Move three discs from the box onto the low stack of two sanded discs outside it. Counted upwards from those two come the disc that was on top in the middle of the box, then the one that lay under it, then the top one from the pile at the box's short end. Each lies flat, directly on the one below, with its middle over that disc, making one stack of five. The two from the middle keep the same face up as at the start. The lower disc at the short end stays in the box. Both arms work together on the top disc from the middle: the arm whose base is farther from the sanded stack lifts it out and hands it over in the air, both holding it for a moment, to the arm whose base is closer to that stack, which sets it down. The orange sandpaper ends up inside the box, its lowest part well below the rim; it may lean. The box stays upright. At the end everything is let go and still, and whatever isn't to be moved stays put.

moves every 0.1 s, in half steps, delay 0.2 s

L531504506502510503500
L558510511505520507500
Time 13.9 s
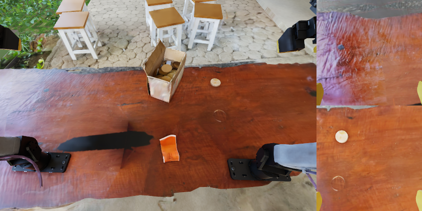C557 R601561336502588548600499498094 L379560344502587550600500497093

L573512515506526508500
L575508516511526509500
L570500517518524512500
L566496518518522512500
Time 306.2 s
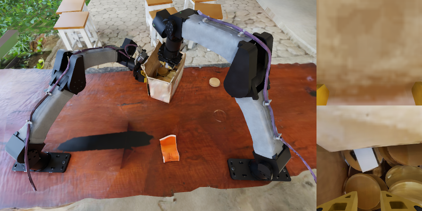C557 R510609379490593535584527453019 L495620377590516460460499408081

R499506498
R499506498
R499504498
R499504498
hold
R499504498
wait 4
R499508496497500499500
R497512492496500498500
R498516489493500497500
R496520488492500496500
R498524487491500497500
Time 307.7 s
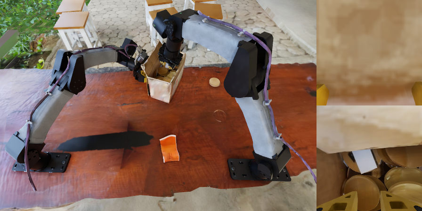C557 R510609379490593534584527453019 L495620377590516460460499408081

R498526487489502495500
R500530486489502495500
R501532487489502495500
R501534487491502494500
R501538487491502494500
R501540487489502495500
R498538489492502496500
R494534492493502497500
R494534495493502497500
R491530497
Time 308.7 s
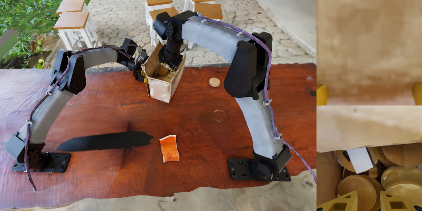C557 R510611378491594532584525452019 L495620377590516460460499408081

R489532498
R489530498
R489530498
R489530498
R489530498
R489530498
R489526498
R489514498
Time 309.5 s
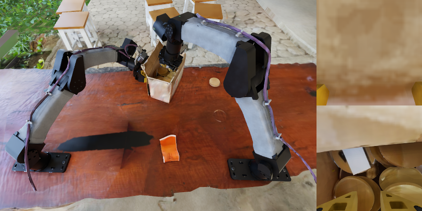C557 R511613378492595531584523451019 L495620377590516460460499408081

R493510497
R498506497
R502504496
R505502497
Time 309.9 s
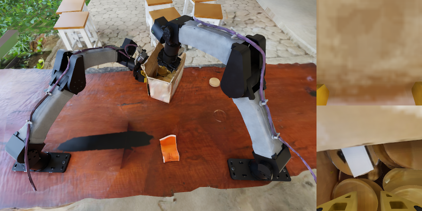C557 R509615378491595531584524451019 L495620377590516460460499408081

R505502497
R501502497
R499502498500498500500
R497500499
R496500501
R493500500503498501500
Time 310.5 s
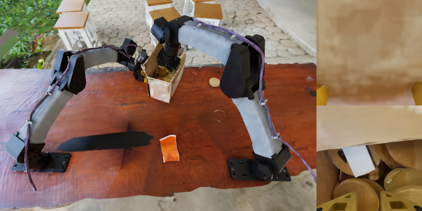C557 R509615378491595531584524451019 L495620377590516460460499408081

R489498502
R488498504504498502500
R486496505505498504500
R486496505505498504500
R486496505505498504500
R486496505505498504500
R486494505505498504500
R485492506505498504500
R485488506506498505500
R486488507506498505500
R486486507506498505500
R485484506506498505500
R483482507506498505500
R483480507508498504500
R483478507509498506500
R483476507509498506500
R481474508507498507500
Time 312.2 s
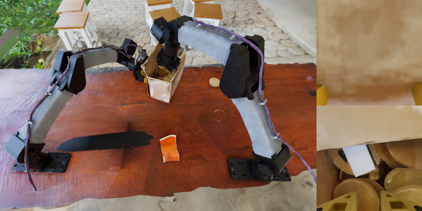C557 R508615378492595531584524451019 L495620377590516460460499408081

R481472508507498507500
R481470508508498509500
R481468508508498509500
R481468508508498509500
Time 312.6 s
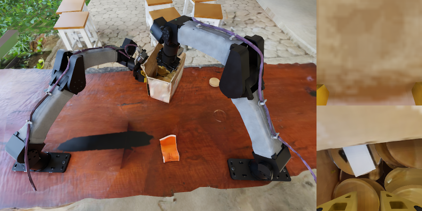C557 R508615378492595531584524451019 L495620377590516460460499408081

R481466508508498509500
R480464509508498509500
R480462509508498509500
R480462509508498509500
R480470506508498509500
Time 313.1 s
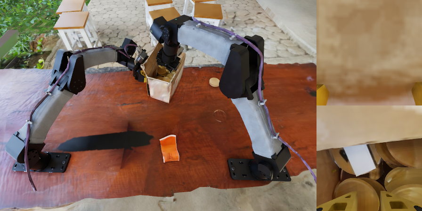C557 R508614378491594532584524451019 L494620377591516460460499408081

R483476507507498507500
R485478506507498507500
R485478506507498507500
R483478504507498507500
